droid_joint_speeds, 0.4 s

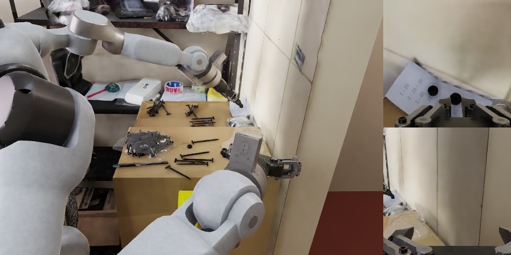R joints -104 58 70 133 43 -32 -22, 425 -334 198, 93 28 -24, 28 -96 -1, 102. L joints -17 -78 80 -39 -112 27 -11, 844 49 41, 68 -22 -70, -30 -95 0, 14. Camera -141 -630 595, 63 60 -49, 69 -72 1

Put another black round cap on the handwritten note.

[0.00, 0.00, 0.00, 0.00, 0.00, 0.00, 0.00, 0.00, 0.06, -0.10, 0.03, 0.22, 0.04, 0.00, 0.12, 1.00]
